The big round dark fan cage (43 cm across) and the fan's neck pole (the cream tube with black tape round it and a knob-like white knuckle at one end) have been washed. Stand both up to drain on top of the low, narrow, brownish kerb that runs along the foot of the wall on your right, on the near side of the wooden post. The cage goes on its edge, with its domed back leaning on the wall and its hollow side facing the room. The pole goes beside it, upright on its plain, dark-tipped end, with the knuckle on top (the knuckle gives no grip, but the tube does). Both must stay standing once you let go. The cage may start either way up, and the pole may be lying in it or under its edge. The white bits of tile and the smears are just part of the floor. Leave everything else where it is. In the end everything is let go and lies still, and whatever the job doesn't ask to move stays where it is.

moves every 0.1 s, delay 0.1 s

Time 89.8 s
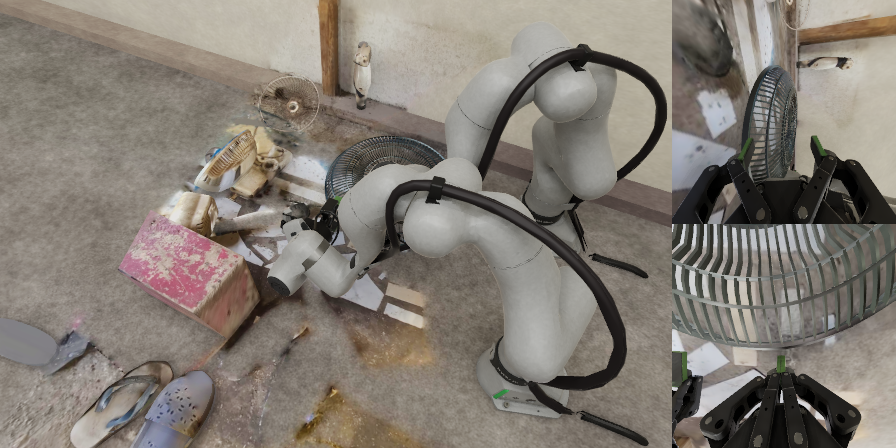C555 R530806438500600502596501471000e606655447 L504789463543527586512404524090e550680385

R496499499
R497499499
R497499499
R497499499
R497499500
R497499500
R497499500
R498500500
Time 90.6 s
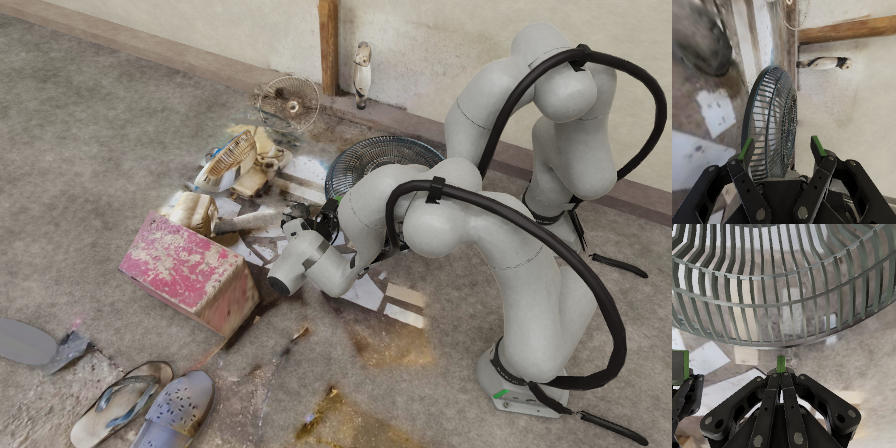C555 R529805437500600501596501471000e606655447 L504789463543527586512404524090e550680385

hold
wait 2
R498501499
R499502499
R499503499
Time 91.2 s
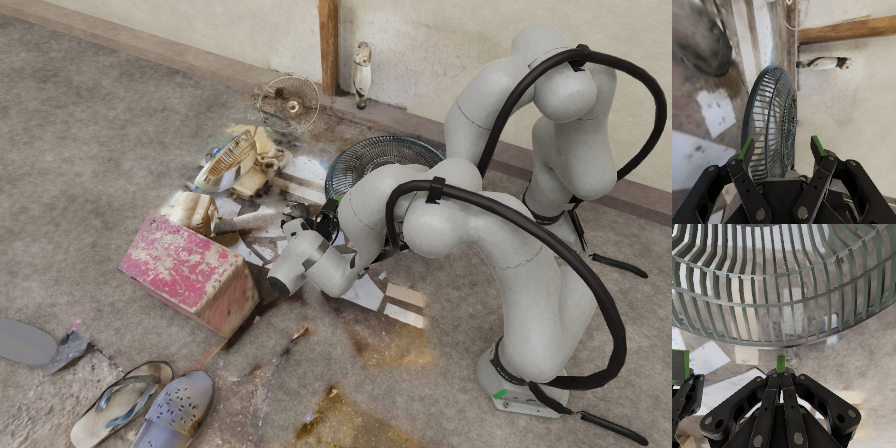C555 R529805437500600501596501471000e606655447 L504789463543527586512404524090e550680385

R499504500
R499504500
R499504500
R499504500
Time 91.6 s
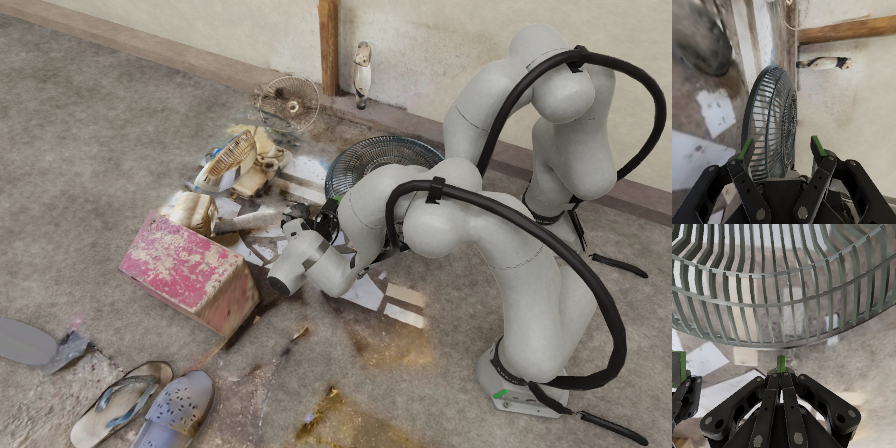C555 R529806437500600501596500471000e605655447 L504789463543527586512404524090e550680385

R499504500
R498504500
R498504500
R498504500
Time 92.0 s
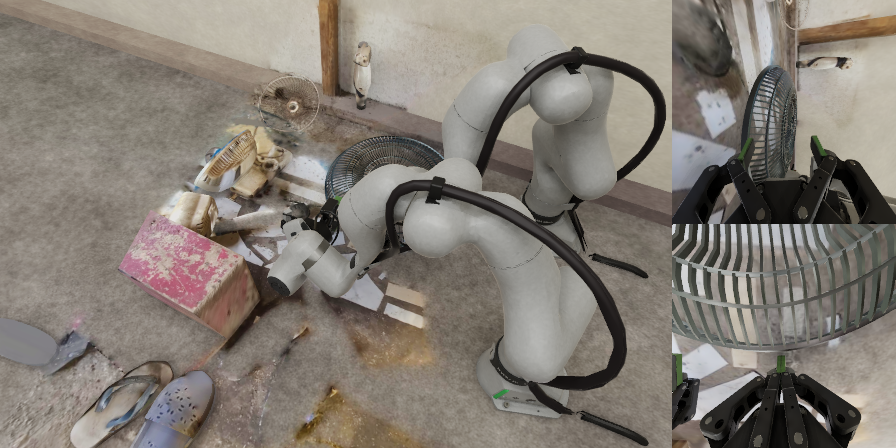C555 R529807437500600501596500471000e604656447 L504789463543527586512404524090e550680385

R500500500
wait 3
R501501502
R501502504
R502503506
R503503508
R504503510
R505503511
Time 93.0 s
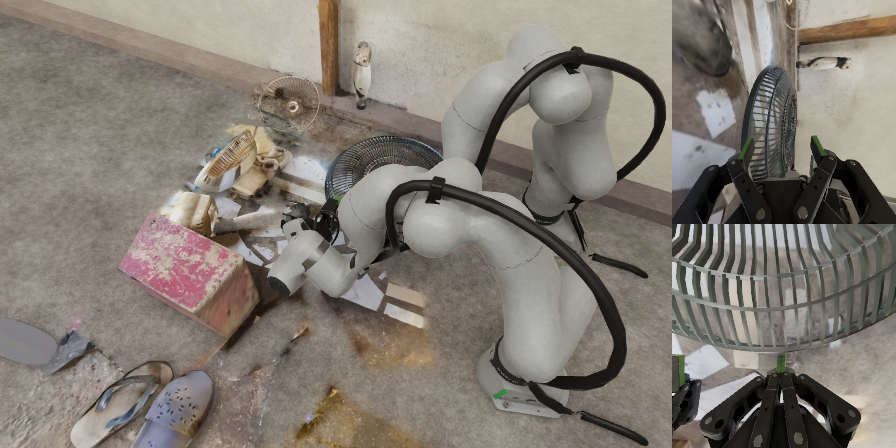C555 R529808438500600501596500471000e604656447 L504789463543527586512404524090e550680385

R507504512
R509504512
R511504512
R500500500
